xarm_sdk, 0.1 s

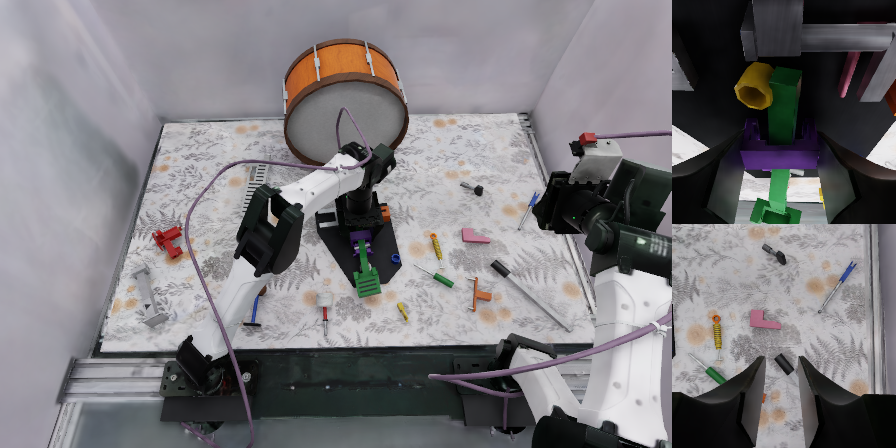R 256 -355 261, 82 1 -57, 1 -100 0, 25. L 329 -20 24, 0 0 -100, 13 -99 0, 52. Camera -126 23 853, 51 2 -86, 0 -100 -2
right.set_servo_cartesian([255.7, -354.9, 261.1, -179.6, -55.1, 0.1])
right.set_gripper_position(242)
left.set_servo_cartesian([329.0, -20.2, 23.7, 180.0, 0.2, 7.2])
left.set_gripper_position(504)

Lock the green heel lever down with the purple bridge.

right.set_servo_cartesian([255.8, -354.6, 261.0, -179.5, -55.1, 0.1])
right.set_gripper_position(240)
left.set_servo_cartesian([320.1, -22.4, 23.7, 180.0, 0.6, 7.2])
left.set_gripper_position(485)
